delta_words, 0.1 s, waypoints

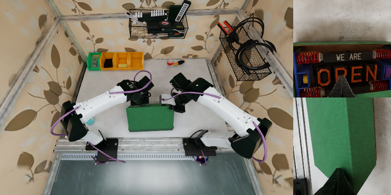R 115 639 281, -34 94 1, 6 1 100, 0. L -46 667 338, 16 95 25, 98 -17 3, 0. Camera 840, -3 87 49, 100 4 0

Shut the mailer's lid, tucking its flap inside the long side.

R near 1 tipnear 1 tipleft 1 open 1 L left 1 down 12 near 8 tipnear 4 cw 1 tipleft 1
